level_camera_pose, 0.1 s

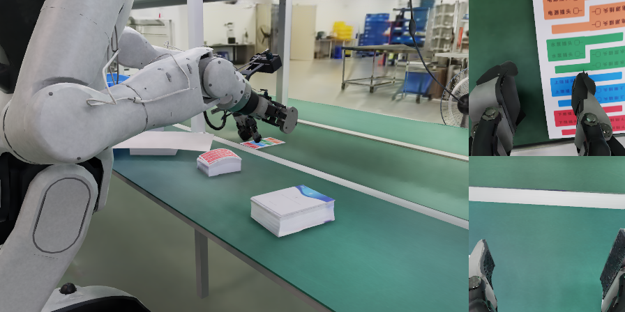R 103 201 899, 65 47 60, 69 -1 -73, 100. L 68 359 1323, 42 87 25, 50 1 -86, 45. Camera 370, 0 31 95, 100 0 0
R526550475565547560569499427100 L517590581542587525550501414045

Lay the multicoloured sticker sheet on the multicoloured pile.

L516590580542588524550500414035
